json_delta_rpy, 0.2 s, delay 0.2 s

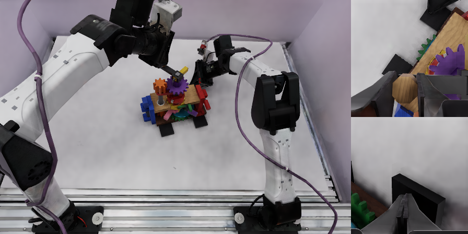R 488 -81 24, 13 73 -67, 25 -68 -69, 0. L 427 24 253, 58 -50 -65, -63 -78 4, 18. Camera -2 3 704, 46 -3 -89, 0 -100 3

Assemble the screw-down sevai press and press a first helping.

{"right": {"position": {"x": 0.2, "y": -0.1, "z": 0.7}, "rotation": {"roll": 0.3, "pitch": -0.1, "yaw": 0.0}}, "left": {"position": {"x": 2.9, "y": -9.0, "z": 0.0}, "grip": 0.00}}
